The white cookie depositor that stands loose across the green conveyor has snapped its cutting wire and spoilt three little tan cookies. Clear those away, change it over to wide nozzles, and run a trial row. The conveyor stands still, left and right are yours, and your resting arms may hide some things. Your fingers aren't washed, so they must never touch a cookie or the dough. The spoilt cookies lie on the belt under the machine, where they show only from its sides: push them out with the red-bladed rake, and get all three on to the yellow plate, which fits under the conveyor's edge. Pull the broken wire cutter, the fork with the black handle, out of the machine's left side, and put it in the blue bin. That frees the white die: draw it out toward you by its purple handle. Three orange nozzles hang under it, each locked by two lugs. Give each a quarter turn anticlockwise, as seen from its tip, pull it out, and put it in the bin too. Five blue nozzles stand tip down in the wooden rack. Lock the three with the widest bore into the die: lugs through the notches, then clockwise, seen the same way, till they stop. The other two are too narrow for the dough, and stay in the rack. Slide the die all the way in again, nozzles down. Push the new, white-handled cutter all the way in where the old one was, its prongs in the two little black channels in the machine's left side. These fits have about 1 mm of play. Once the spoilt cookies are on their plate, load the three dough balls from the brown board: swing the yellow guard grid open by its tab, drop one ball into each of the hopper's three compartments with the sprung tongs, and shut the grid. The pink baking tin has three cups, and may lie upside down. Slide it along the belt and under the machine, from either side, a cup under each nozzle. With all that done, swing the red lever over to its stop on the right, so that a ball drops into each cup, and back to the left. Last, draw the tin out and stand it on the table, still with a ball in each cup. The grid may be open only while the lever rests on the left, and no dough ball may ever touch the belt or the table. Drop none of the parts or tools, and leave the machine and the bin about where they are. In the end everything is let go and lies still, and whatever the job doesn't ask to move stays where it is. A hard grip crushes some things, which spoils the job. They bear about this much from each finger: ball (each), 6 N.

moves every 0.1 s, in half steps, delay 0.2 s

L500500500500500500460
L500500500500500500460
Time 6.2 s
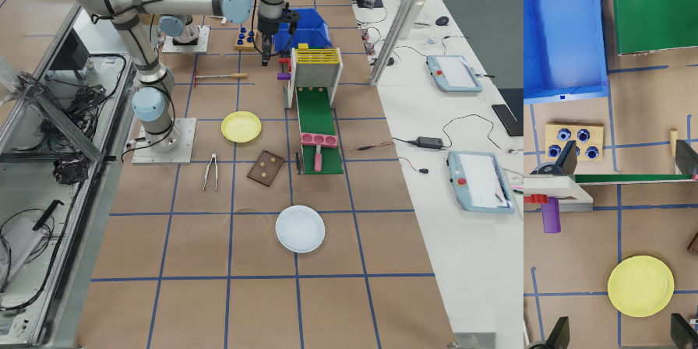C560 R503668472489599503499503400087 L516659584501600500492500400087

L500500500500500500460
hold
L500500500500500500460
L500500500500500500460
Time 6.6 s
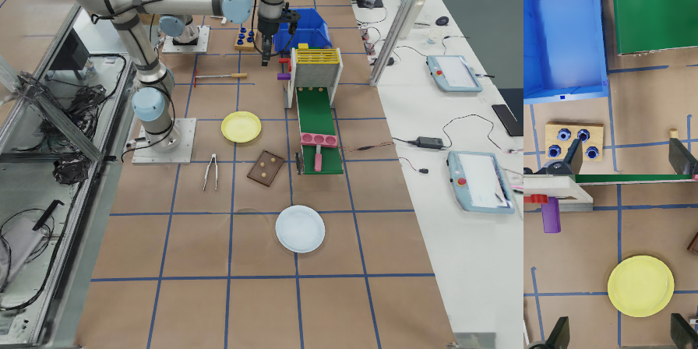C560 R503668472489599503499503400087 L516659584501600500492500400071

L500500500500500500472
L500500500500500500474
L500500500500500500479
L500500500500500500491
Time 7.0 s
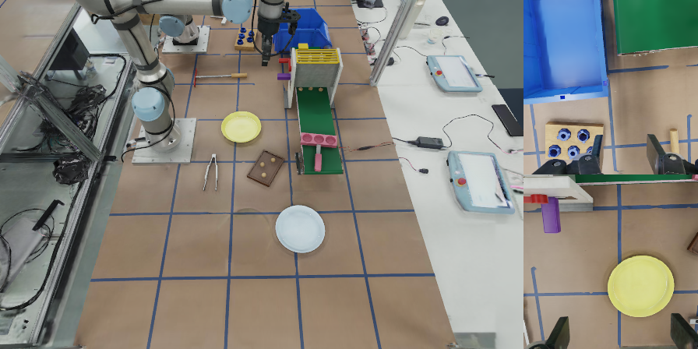C560 R503668472489599503499503400087 L516659584501600500492500400037

hold
hold
hold
L502502496500502500500
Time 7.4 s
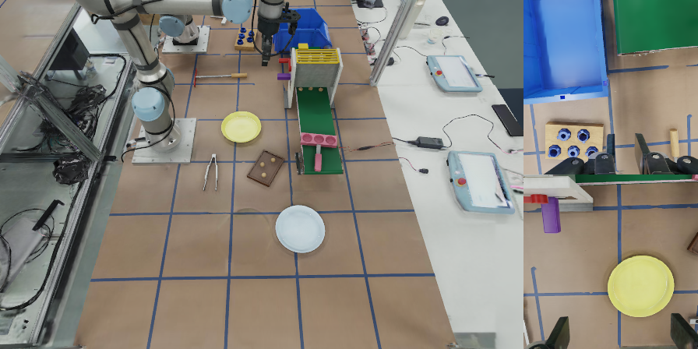C560 R503668472489599503499503400087 L516659584501600500492500400021

L508512484500510498500
L513526464500522496500
L523546440498538492500
L528566411498556488500
L530584383498572484500
L528602358498586480500
L519616332498598478500
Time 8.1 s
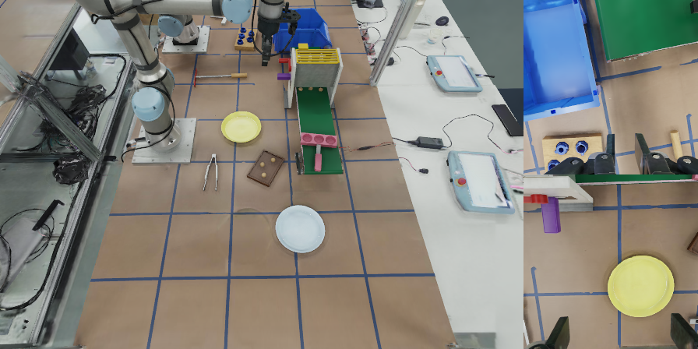C560 R503668472489599503499503400087 L518664578504600499478500402021

L507628310500610474500
L490638292500618472500
L470644278501626468500
L469612329502598474500
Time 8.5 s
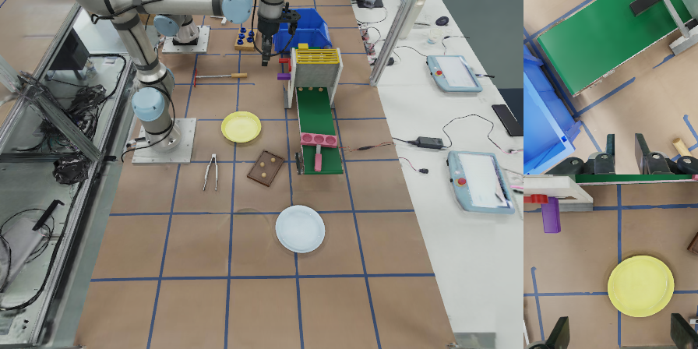C560 R503668472489599503499503400087 L521677559511599495442503418021

L451612323502602472500
L429614319501608470500
L405622304503620466500
L417598343504596472500
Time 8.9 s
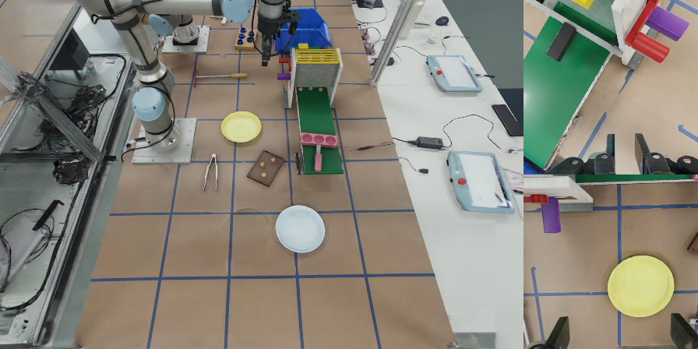C560 R503668472489599503499503400087 L519690538519598489415511448021

L397600342503600470500
L379598344503602466500
L355602340503610462500
L335602343503616460500
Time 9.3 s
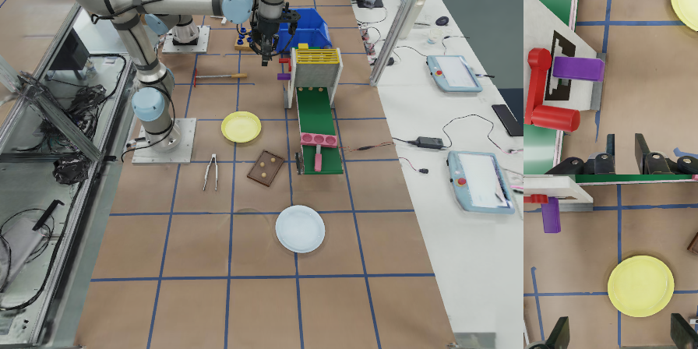C560 R503668472489599503499503400087 L508705515525595480403524495021

L323596355503614458500
L322586371503608458500
L328574391501598460500
L340562413501588464500
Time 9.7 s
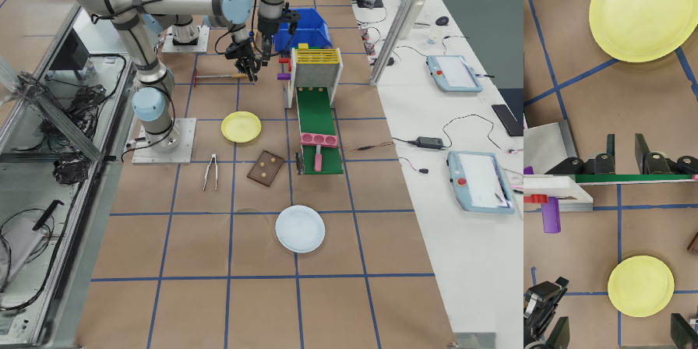C560 R503668472489599503499503400087 L492716498528591470413537533021

L359550432501574468500
L385540450500560474500
L415528465500542482500
L446518479500528488500
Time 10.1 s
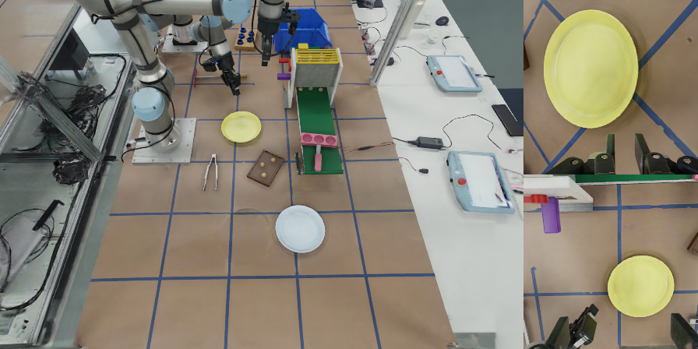C560 R503668472489599503499503400087 L470725484528587458443550566021

L468510489500516494500
L482506494500508496500
L490502496
L494502498
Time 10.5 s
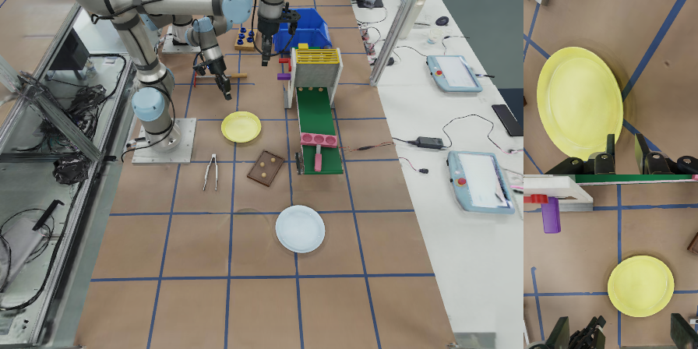C560 R503668472489599503499503400087 L462728481527585454456553573021

hold
hold
hold
hold
